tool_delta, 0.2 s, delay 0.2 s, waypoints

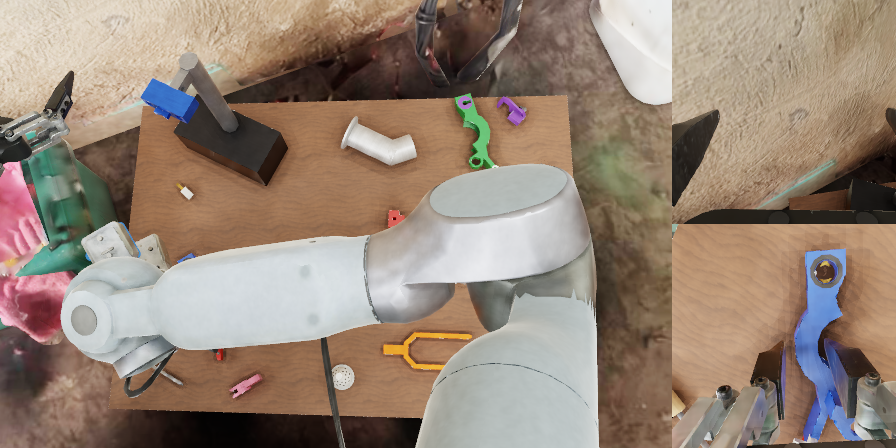R -289 846 129, -9 98 17, 87 -1 50, 28. L -399 584 345, 17 28 95, 98 1 -18, 101. Camera 967, -11 96 26, 99 11 0

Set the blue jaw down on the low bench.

R500501500501500499472 L501500500
